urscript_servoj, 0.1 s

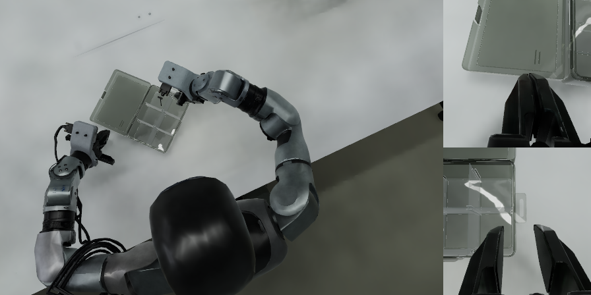R joints -73 -31 31 8 57 77 2, 357 -33 95, 41 39 -82, 68 -73 -1, 24. L joints -44 76 -43 5 -61 25 -27, 336 190 66, 54 -50 -68, -67 -74 2, 0. Camera 94 -35 846, 11 -5 -99, -39 -92 0
servoj([-1.2734, -0.5432, 0.5439, 0.1384, 0.9906, 1.3484, 0.0339]) # right
rq_move(179) # right
servoj([-0.7754, 1.3348, -0.7427, 0.0817, -1.0722, 0.4303, -0.4644]) # left
rq_move(255) # left

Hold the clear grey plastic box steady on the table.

servoj([-1.2825, -0.5495, 0.5549, 0.1451, 0.9987, 1.3425, 0.0349]) # right
rq_move(181) # right
servoj([-0.7241, 1.2587, -0.6718, 0.2991, -0.9735, 0.2915, -0.6057]) # left
